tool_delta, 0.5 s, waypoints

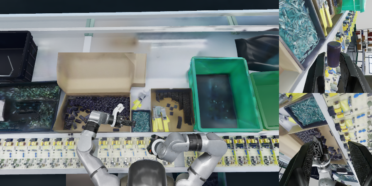R 42 798 104, -31 90 32, -39 19 -90, 45. L -45 891 210, 91 42 -9, 37 -88 -31, 17. Camera 1006, -1 92 39, 100 1 0

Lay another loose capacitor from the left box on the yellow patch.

R491493497504484469501 L475564524452503508495
